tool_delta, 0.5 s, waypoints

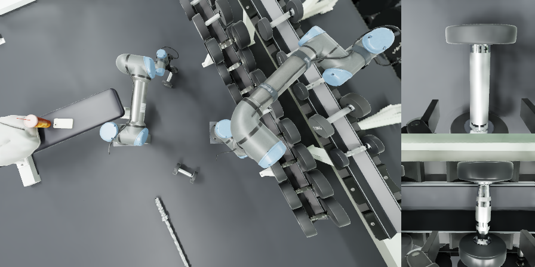R 645 788 389, 24 96 13, 46 0 -89, 88. L -302 1575 774, 0 100 0, 94 0 -35, 87. Camera 1708, 1 99 10, 100 -1 0

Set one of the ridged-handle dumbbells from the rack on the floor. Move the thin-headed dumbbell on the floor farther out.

R488517564499500502500 L491507551500500501500
